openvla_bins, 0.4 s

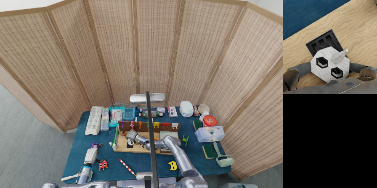R -92 435 1250, -10 81 57, -83 -38 40, 67, tips -16 86 133, -23 145 135, -28 81 85, -45 82 78, -63 85 73. L -300 455 1040, 59 20 78, -14 -93 34, 103, tips 0 66 143, 9 159 146, 16 84 79, 34 90 74, 51 88 66. Camera 1252, -2 -69 -73

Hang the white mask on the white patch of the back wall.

129 127 124 128 128 128 52 128 128 128 128 128 128 128 128 128 128 128 128 128 128 128 128 128 128 128 128 128 255 128 128 128 128 128 128 128 128 128 128 128 128 128 128 128
